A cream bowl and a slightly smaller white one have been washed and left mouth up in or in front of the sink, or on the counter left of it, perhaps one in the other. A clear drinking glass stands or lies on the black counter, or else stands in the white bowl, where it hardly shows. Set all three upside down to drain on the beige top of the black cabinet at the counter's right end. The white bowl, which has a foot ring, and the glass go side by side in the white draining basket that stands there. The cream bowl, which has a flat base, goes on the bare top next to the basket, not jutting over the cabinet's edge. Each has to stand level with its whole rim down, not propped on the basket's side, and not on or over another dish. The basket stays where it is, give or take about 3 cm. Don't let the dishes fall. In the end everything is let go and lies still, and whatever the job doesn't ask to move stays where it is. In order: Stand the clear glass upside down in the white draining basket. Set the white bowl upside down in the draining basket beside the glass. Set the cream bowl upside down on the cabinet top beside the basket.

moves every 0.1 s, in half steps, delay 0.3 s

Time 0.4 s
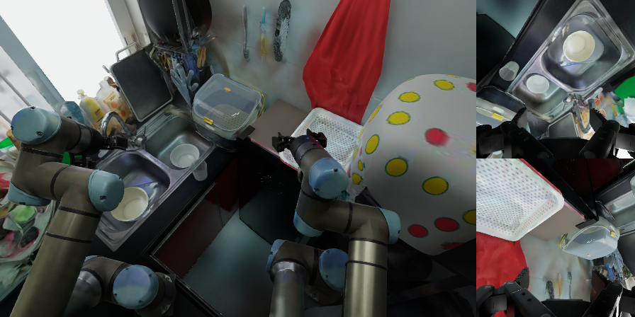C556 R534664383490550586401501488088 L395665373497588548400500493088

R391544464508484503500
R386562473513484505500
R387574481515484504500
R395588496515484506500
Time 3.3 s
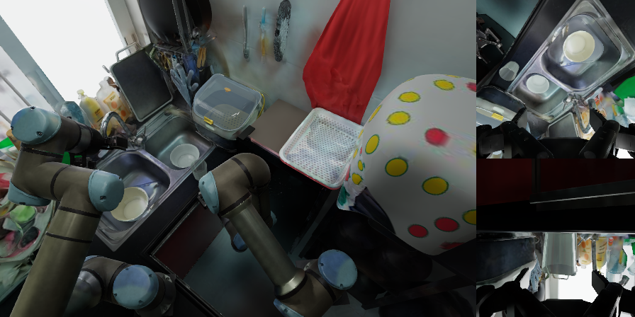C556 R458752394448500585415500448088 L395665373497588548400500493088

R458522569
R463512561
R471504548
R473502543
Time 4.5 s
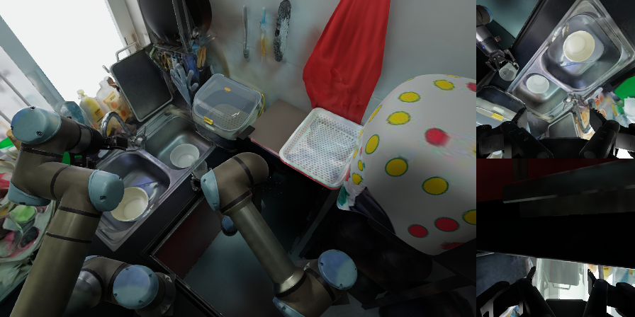C556 R447757413448500585415500448066 L395665373497588548400500493088

hold
hold
hold
R500480500
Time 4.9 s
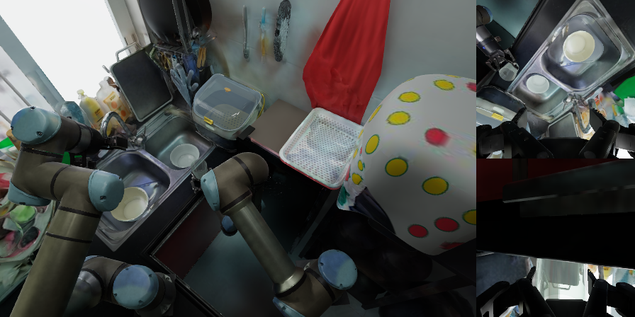C556 R446757413448500585415500448066 L395665373497588548400500493088

R500460500
R503416494493500511490
R508392485487500524490
R518378468470500552490
R525386457456500572490
R530400448444498589490 L518498498500506500500
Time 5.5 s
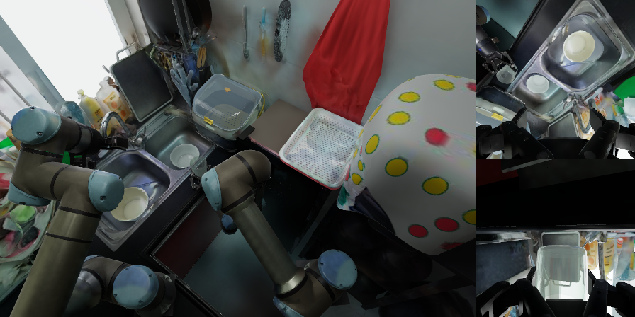C556 R447748413448501585415496448066 L395665373497588548400500493088

R532412448440498594490 L536498496500512500500
R534424446437498598490 L574496491498526500500
R536428447435498600490 L595496487498534502500
R536430445435498600490 L623492484496542502500
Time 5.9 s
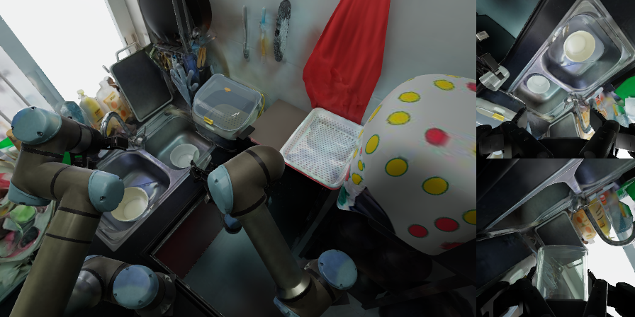C556 R452727403446501584434438459066 L398665372498588548400500497088

R534430446437498598490 L631490483498544502500
R536428443435498598490 L639490484496548500500
R538428443435498598490 L639490482498550500500
R540426443435496596490 L641490482496550500500
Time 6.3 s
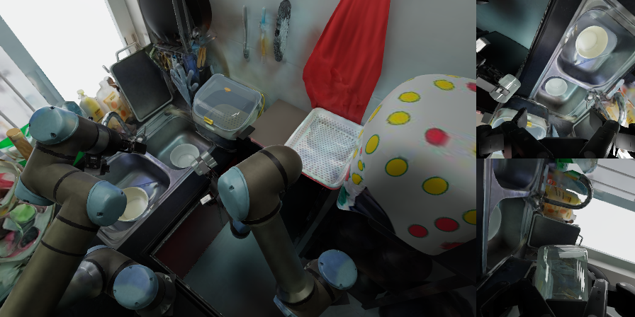C556 R459714393445502583488401494066 L418664370509589546402499521088

R537426441434496594490 L641492482496548502500
R539424441434496594490 L641492482496548502500
R539422439432498594490 L639490482498548502500
R539426441438498588490 L631490483498546500500
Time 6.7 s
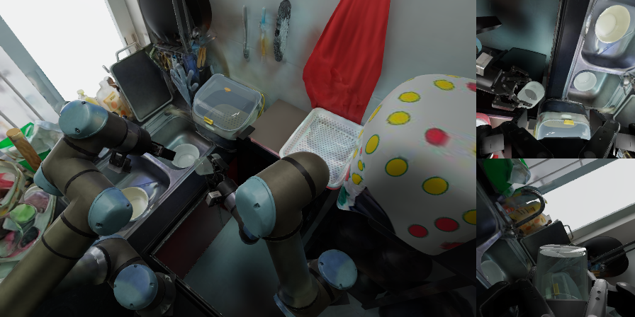C556 R466700383442501581547419535066 L444662367522590539413499550088

R536430443441498581490 L619492486498542500500
R527448459457498561490 L589494490498530500500
R519460472467498546490 L566496492498522500500
R509482487484498522490 L532498494498510500500
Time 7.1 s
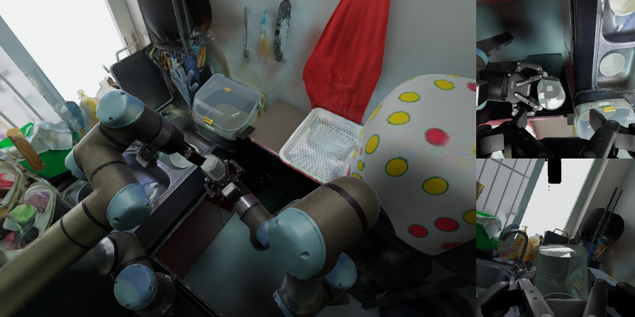C556 R473687372440501580577476558066 L468661363531590530432500573088

R503492494493500509490 L514498498
hold
hold
hold
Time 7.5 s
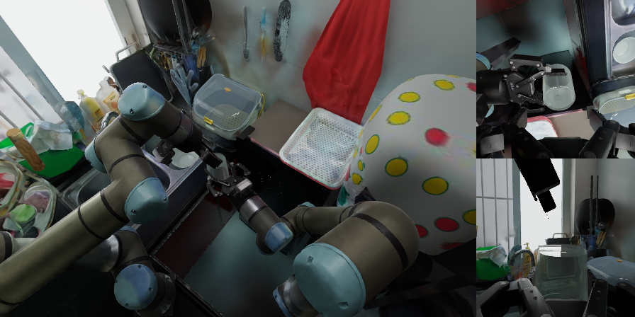C556 R475682368439500579579500561066 L476661362534591526439500579088

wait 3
L502514502
L505526505
L511550511
L514564515
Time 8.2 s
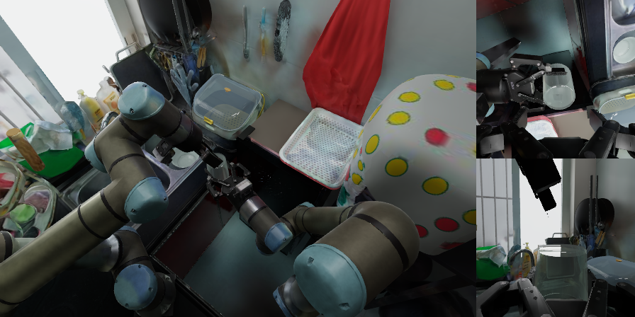C556 R475682368439500580580500561066 L476660362534591526439500579088

L511574511
L507570507
L502554502
L500542500
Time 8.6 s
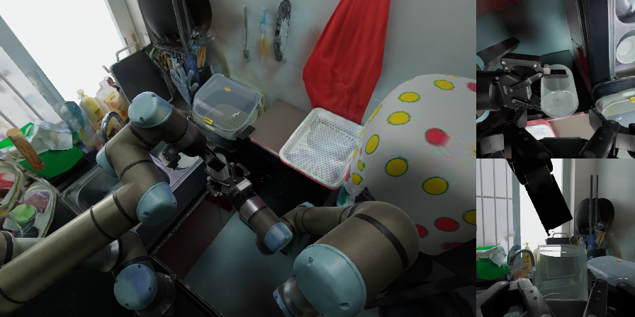C556 R475682368439500580580500561066 L478669364534591526439500579088

L498522498500500500460
L500510500500500500460
L500500500500500500460
L500500500500500500460
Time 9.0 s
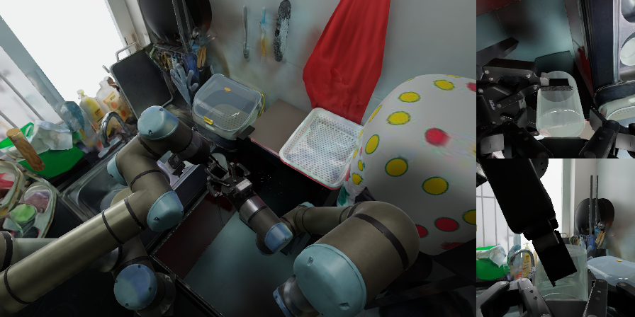C556 R475682368439500580580500561066 L479679365534591526439500579087

L502500498500500500460
L502500498500500500460
L502500498500500500460
hold
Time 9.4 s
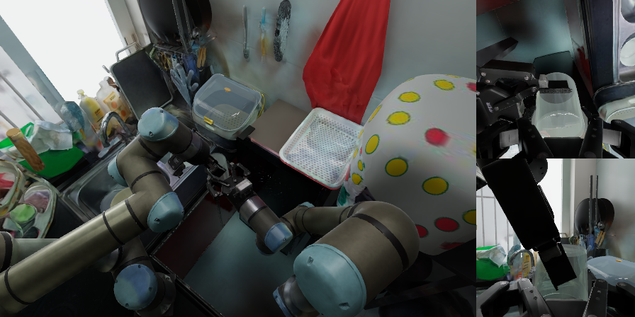C556 R475682368439500580580500561066 L478679365533591526439500579063

hold
R500500500500500500521
R500500500500500500521
R500500500500500500521
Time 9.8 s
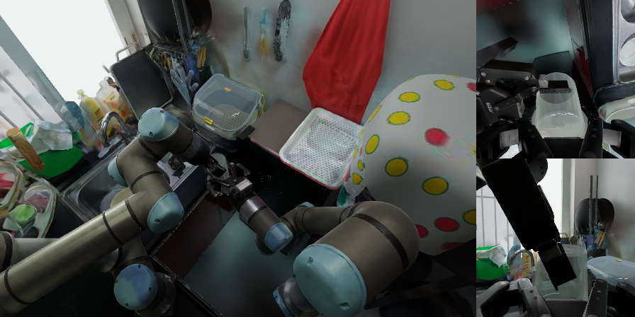C556 R475682368439500580580500561066 L478679365533591526439500579063

R500500500500500500516
R511500487
R521500473498498498500
R535500458493500495500
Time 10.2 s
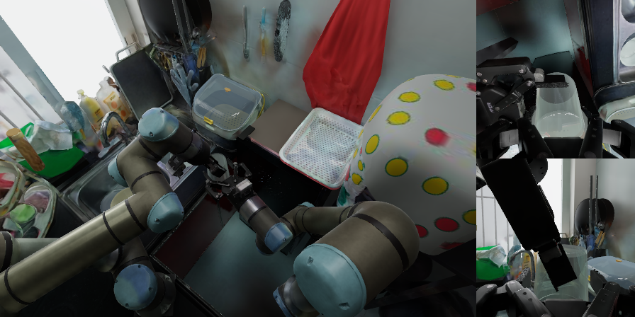C556 R475682368439500580580500561086 L479679365533591526439500579063

R541502451489500491500
R537502453484500488500 L514500513500502500490
R532502462480500484500 L527498525
R526502467478500482500 L554494550500506500490
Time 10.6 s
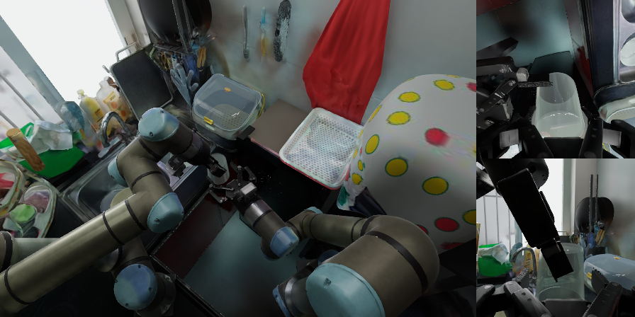C556 R479682363439504579579500561087 L479679365533591526439500579063

R528502466476500481500 L570492566500508500490
R529504468475498475500 L591490586500512500490
R531506468474498471500 L599490593500512500490
R533516472475492459500 L608492594500510500490
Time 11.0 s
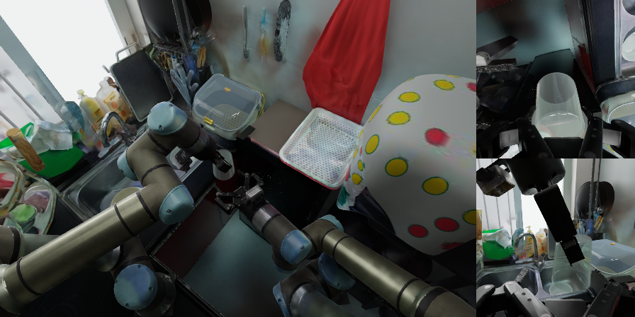C556 R485683355440523577579500561087 L487679372534591525441500581063

R535524474476488450500 L609494592500508500490
R541528471477480438500 L613496586500508500490
R542530467476476436500 L616498581500508500490
R553526452474470437500 L619502575
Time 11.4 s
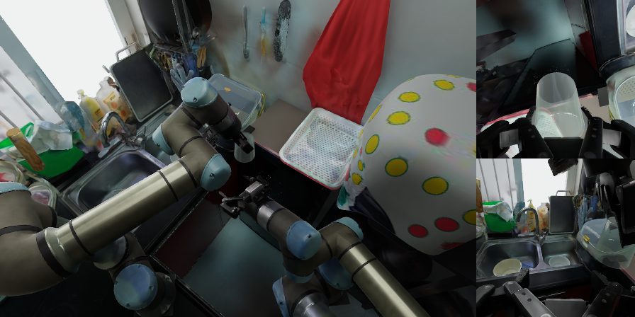C556 R490685350445545570576493564087 L504677387535591522447500584063

R559522439473468441500 L623504570500504500490
R567514422471466445500 L626508566
R568510413472464449500 L628508564
R571502401471462455500 L628510560
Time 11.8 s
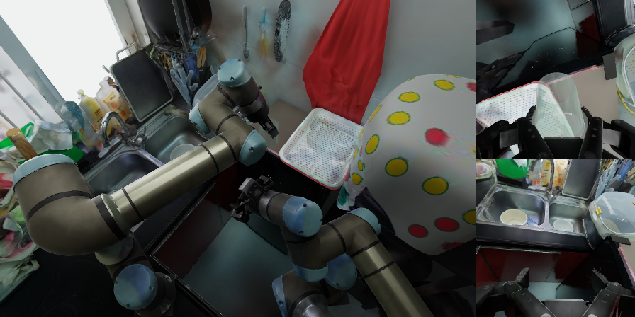C556 R499690342459575552558477578087 L525677402536591521450500587063

R573496397471462459500 L628510558
R574490393472464465500 L629512555
R574488391472464467500 L631512555
R569486397473468473500 L625522554
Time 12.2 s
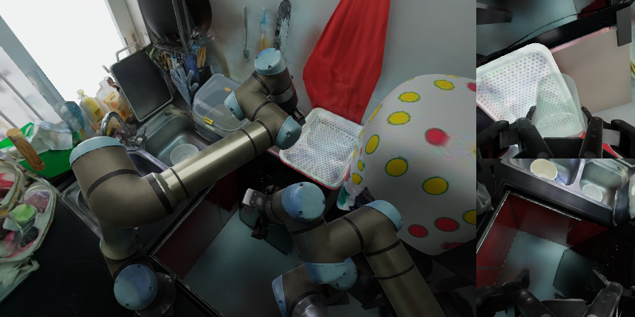C556 R513692323479594526527480594087 L551679414537591521451500587063

R563486404475470475500 L619530553
R546490430482478482500 L596552547
R534492448486484485500 L577568539
R517498476493492493500 L543584527
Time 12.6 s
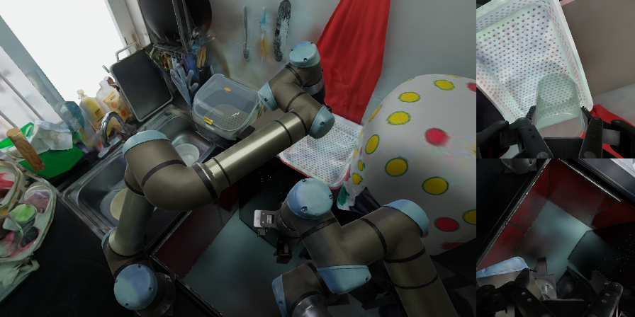C556 R526689304494600506503494600087 L575682424537591521451500587063

R507500489 L526584519
R500500500 L512578513
L510570513
L505554509
